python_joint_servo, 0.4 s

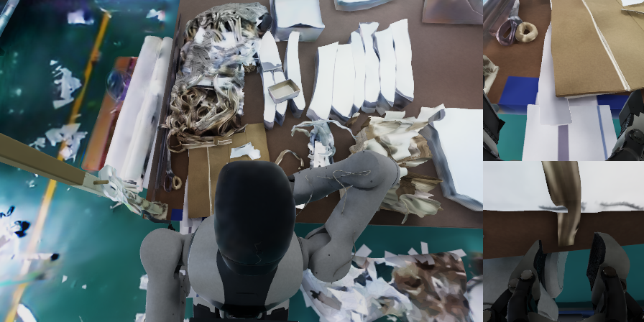R joints 48 -69 -63 -138 106 34 -5, 183 -157 40, -12 1 -99, -13 -99 0, 48. L joints 171 -96 -96 -122 92 -9 49, 99 264 71, 99 0 -17, 0 -100 1, 121. Camera 22 9 1166, 33 2 -94, 3 -100 -1
right.servo_j([0.833, -1.205, -1.101, -2.403, 1.845, 0.592, -0.088])
right.gripper.move(0.048)
left.servo_j([2.986, -1.679, -1.670, -2.122, 1.602, -0.165, 0.863])
left.gripper.move(0.121)

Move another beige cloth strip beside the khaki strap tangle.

right.servo_j([0.796, -1.210, -1.115, -2.391, 1.839, 0.575, -0.105])
right.gripper.move(0.047)
